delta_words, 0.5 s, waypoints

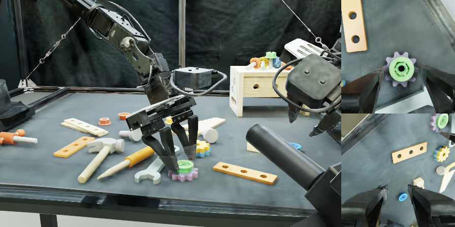R 205 156 490, -20 88 44, -67 -45 59, 29. L 20 240 545, 39 87 -30, -61 0 -79, 44. Camera 270, 0 27 96, 100 0 0

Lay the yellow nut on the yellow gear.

R right 0 close 1 L left 10 up 40 away 46 tipaway 1 ccw 5 tipleft 3 open 1
